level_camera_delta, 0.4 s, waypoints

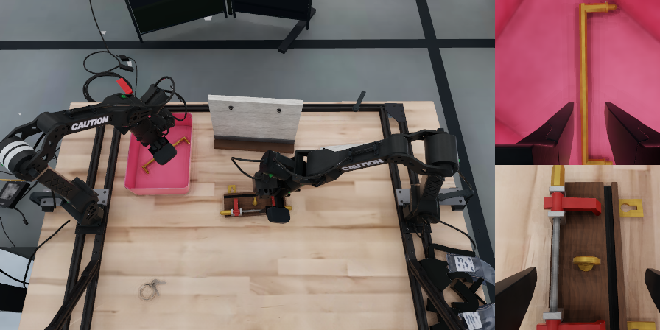R 34 986 350, -53 85 -3, -6 0 100, 79. L -269 983 511, 14 99 10, 64 -1 -77, 21. Camera 1041, -1 91 41, 100 1 0

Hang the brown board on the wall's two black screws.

R485542499500499500501 L500500500500500500499
